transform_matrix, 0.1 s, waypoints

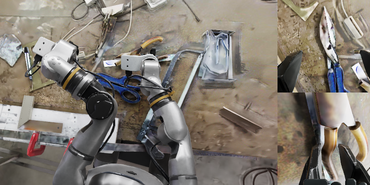R 421 39 30, 48 12 -87, 85 16 49, 24. L 307 279 111, 5 27 -96, 98 -21 -1, 78. Camera 152 4 802, 18 5 -98, 25 -97 0
right matrix: -0.199 0.854 0.481 0.421 0.980 0.163 0.116 0.039 0.021 0.494 -0.869 0.030; gripper: 0.024
left matrix: 0.200 0.979 0.048 0.307 0.941 -0.206 0.268 0.279 0.273 -0.009 -0.962 0.111; gripper: 0.078

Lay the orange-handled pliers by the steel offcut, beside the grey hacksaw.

right matrix: -0.218 0.857 0.468 0.417 0.976 0.180 0.125 0.046 0.023 0.484 -0.875 0.020; gripper: 0.000
left matrix: 0.193 0.980 0.049 0.306 0.942 -0.199 0.269 0.278 0.273 -0.006 -0.962 0.111
